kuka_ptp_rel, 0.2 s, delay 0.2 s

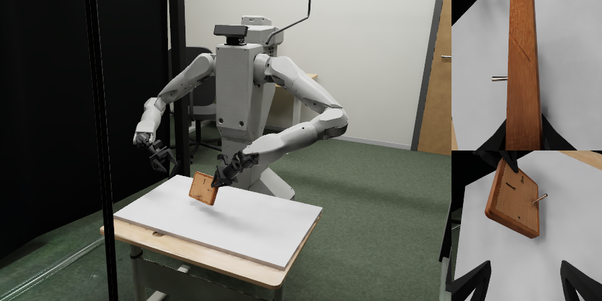R joints -9 -52 32 102 -46 -24 46, 489 -147 142, 18 90 -40, 88 -33 -34, 63. L joints 47 56 -72 -98 5 -10 48, 530 119 120, 4 -69 -72, -80 41 -44, 22. Camera 1937 908 871, -83 -44 -34, -46 89 0

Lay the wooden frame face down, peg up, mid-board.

R: PTP_REL {A1 -4.32, A2 2.69, A3 2.88, A4 -2.72, A5 2.48, A6 0.34, A7 3.59}
R: GRIP(64.6)
L: PTP_REL {A1 -1.71, A2 2.09, A3 0.14, A4 -0.85, A5 -3.98, A6 -3.15, A7 -5.81}
L: GRIP(11.8)
